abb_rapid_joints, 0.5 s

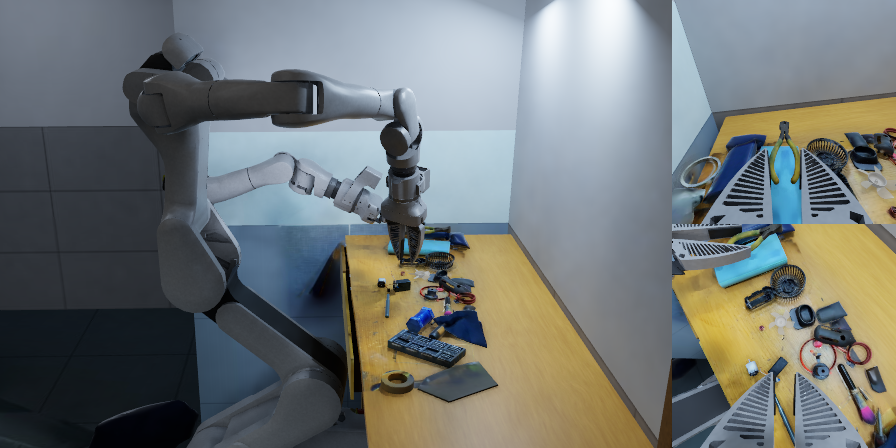R joints 17 -30 -108 -90 87 -62 18, 521 -17 101, 5 28 -96, 90 -43 -8, 25. L joints 111 0 -4 -137 4 43 -9, 547 242 79, 92 -3 -39, -5 -100 -3, 42. Camera 539 -1766 817, -10 93 -34, 99 11 0
T_ROB_R: MoveAbsJ [16.7,-30.4,-107.6,-90.0,86.6,-61.8,17.8], vmax, fine, tool0;
T_ROB_R: g_MoveTo 25.4;
T_ROB_L: MoveAbsJ [111.2,-0.4,-3.8,-137.5,4.3,43.3,-8.7], vmax, fine, tool0;
T_ROB_L: g_MoveTo 41.7;

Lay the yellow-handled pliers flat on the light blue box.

T_ROB_R: MoveAbsJ [22.2,-31.9,-116.4,-96.6,70.2,-56.3,32.3], vmax, fine, tool0;
T_ROB_R: g_MoveTo 25.8;
T_ROB_L: MoveAbsJ [111.6,-0.6,-4.9,-134.2,2.8,41.2,-10.0], vmax, fine, tool0;
T_ROB_L: g_MoveTo 0.0;
